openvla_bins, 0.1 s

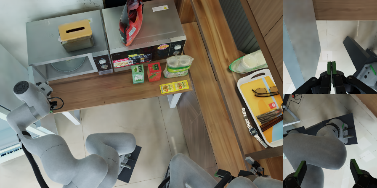R 366 386 1075, -32 17 93, 76 63 14, 86. L -511 91 1348, 1 35 94, 97 -21 7, 0. Camera 1589, 0 -34 -94

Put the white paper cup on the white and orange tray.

128 128 128 128 128 128 255 130 118 134 122 132 126 0
